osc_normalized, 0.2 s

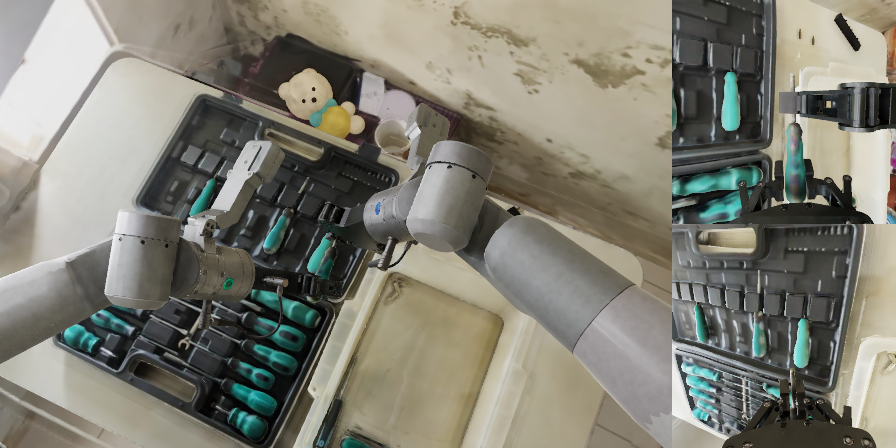R 427 -34 116, 11 41 -90, -13 -90 -42, 5. L 360 -24 109, 26 -58 -77, -11 -81 57, 19. Camera 132 -94 953, 34 7 -94, 21 -98 0

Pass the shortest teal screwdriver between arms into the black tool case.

[-0.021, -0.046, 0.088, 0.005, -0.004, 0.000, 0.42, 0.000, 0.000, 0.000, 0.000, 0.000, 0.000, 1.00]
